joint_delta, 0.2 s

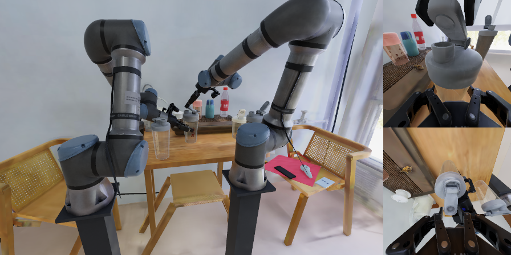R joints -66 -78 -131 -32 118 139, 424 -124 227, 20 59 -78, -95 32 0, 46. L joints -100 -118 -107 -189 -34 228, 417 -139 86, 18 -88 -45, -98 -20 -1, 78. Camera -571 49 455, 92 -18 -34, -20 -98 0

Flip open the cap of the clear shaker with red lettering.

R547476563424460524503 L500500500500500500460
